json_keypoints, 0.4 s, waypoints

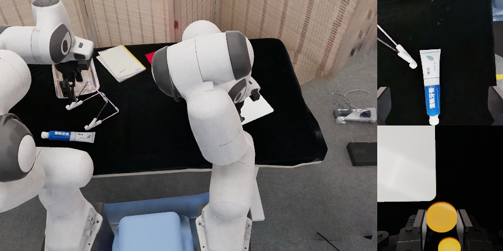R 388 -287 74, 1 -1 -100, -88 -47 0, 27. L 325 245 301, -2 -1 -100, -100 2 2, 85. Camera -498 -147 1190, 61 2 -79, 3 -100 0
{"right": {"points": [387.2, -286.1, 193.6, 408.9, -275.6, 73.7, 367.3, -298.0, 73.6]}, "left": {"points": [327.1, 245.1, 421.1, 272.2, 245.5, 302.2, 377.2, 243.5, 300.1]}}

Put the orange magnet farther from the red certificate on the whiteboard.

{"right": {"points": [454.8, -323.0, 183.2, 464.1, -318.4, 63.2, 446.3, -328.2, 63.2]}}
